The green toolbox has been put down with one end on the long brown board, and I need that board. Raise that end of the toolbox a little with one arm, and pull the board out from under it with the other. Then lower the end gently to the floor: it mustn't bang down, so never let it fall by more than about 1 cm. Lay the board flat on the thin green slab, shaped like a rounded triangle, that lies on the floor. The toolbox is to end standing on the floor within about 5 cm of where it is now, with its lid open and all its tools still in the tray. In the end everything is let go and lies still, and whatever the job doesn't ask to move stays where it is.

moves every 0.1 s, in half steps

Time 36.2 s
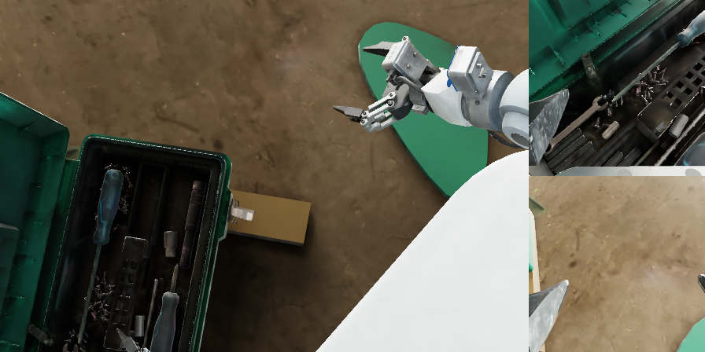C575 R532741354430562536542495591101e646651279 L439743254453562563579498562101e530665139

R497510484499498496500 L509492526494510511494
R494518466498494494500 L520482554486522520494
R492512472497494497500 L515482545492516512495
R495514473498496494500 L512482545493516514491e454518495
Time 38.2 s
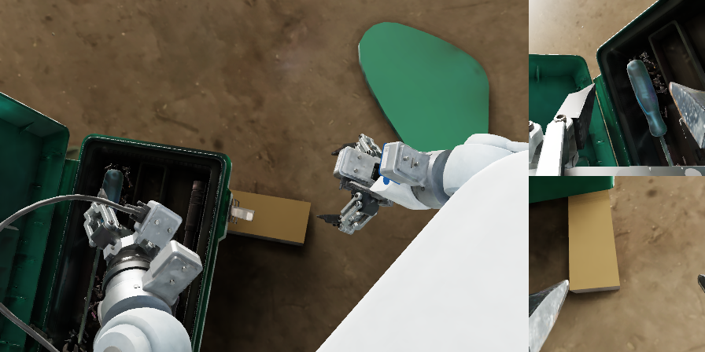C575 R524764317444582514519496598101e642659283 L450735307474572564568561460061e473690165

R486530465496494493500 L494506539482532516500e452510555
R487532466498494494500 L493506538483532514500e469512556
R485532468498496494500 L493508535482530510500
R485534471496496493500 L489510533482530513500
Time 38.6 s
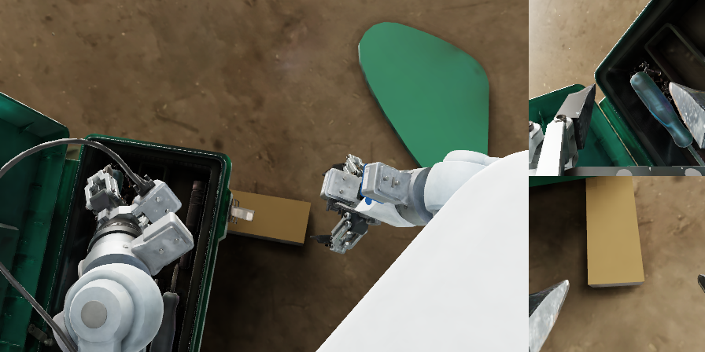C575 R521771311448585511515497599101e638664283 L450736315482578560550560437061e462691176

R482534473498494494500e479528513 L489510533482532513500e463500558
R480538480e476530515 L492514528482532510500e469500559
R480542486499498496500 L491512529482530507500
R488526495 L490514525481530509500
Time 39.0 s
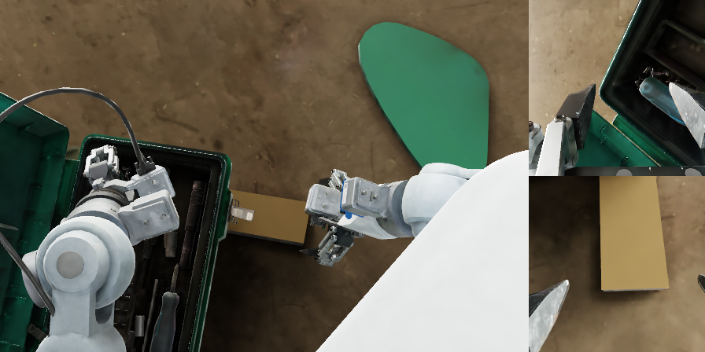C575 R517778307450586508513498599101e634670285 L450739321490585552529553420061e454690189

R494508500 L492514525481532509500
R500502500 L494518521480532507500
L493518519480530507500
L494510511488516505500
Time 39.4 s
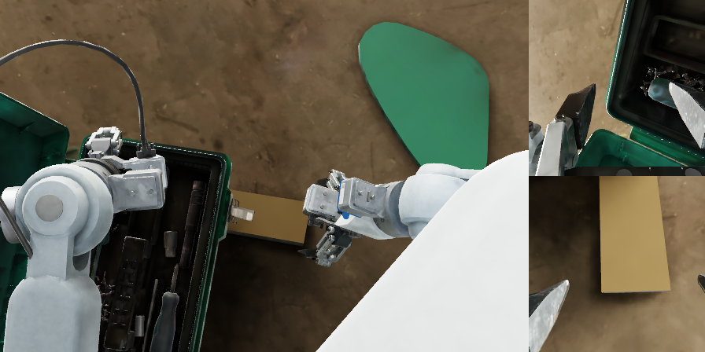C575 R517778307450586508513498599101e633671285 L450742325496590542508543410061e446686201

Re502496514 L495510510490514503500e465476533
Re503496516 L500514506486520502500e460470540
L488512508485520505500
L494514508485520505500
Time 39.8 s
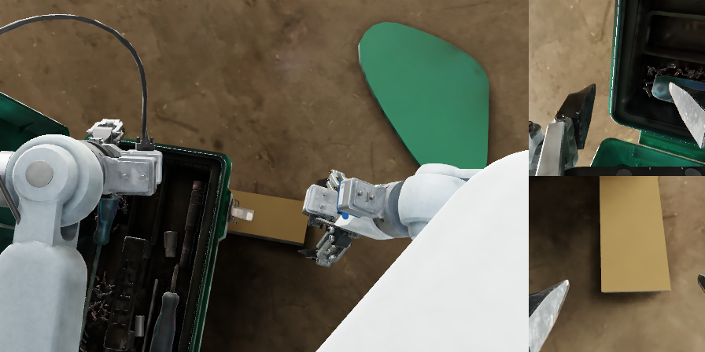C575 R517778307450586508512497599101e633670287 L450745326499594534494534406061e440681208

L499514508487520503500
L497512508486520502500e468464546
L495510504490512501500e466464532
L489502502
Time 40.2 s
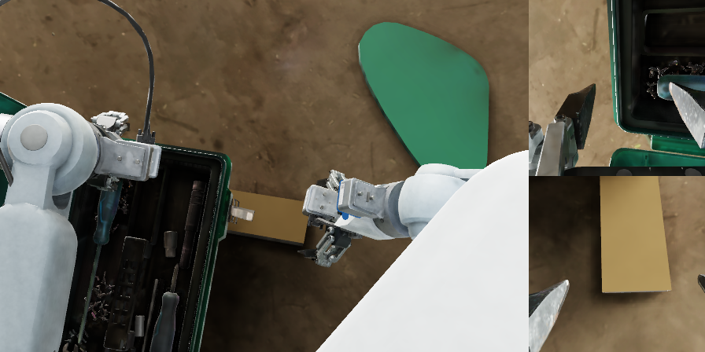C575 R517778307450586508513498599101e633670287 L450747328502596527483527405061e436677215

Re502496511 L497504497
Re502496511
hold
hold
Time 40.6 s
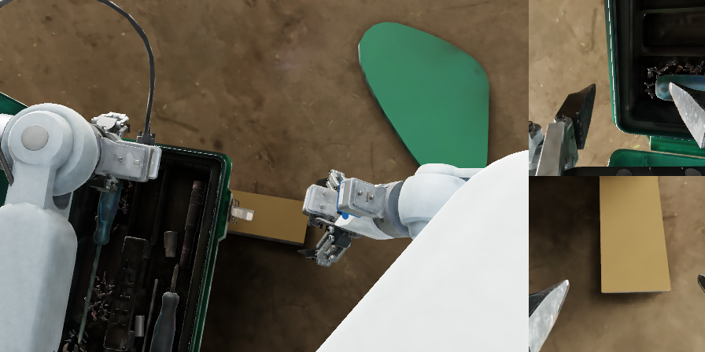C575 R517778307450586508513498599101e633671288 L450747328501596527483527405061e436676217

hold
R492512509 L502506506489498502500
R483524517 L508512512478496505500
R476532515 L511522519483498504500
R475538508 L503536513486498502500e488468553
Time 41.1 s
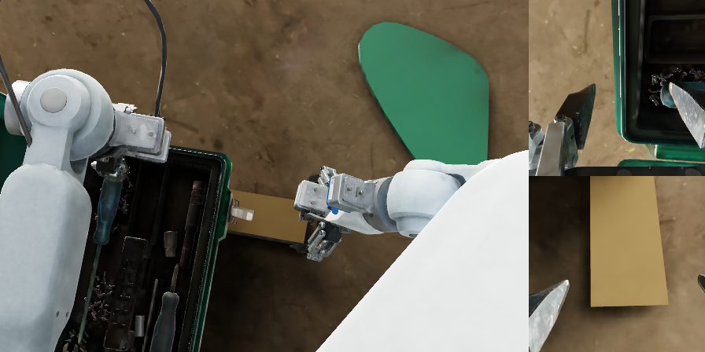C575 R513783310450586509513497599101e630674289 L452751330500599516484516402061e438675226

R487524503 L497528503490498501500e475460532
R490522503 L488520505
R486524502 L497526503
R486522502 L501528502
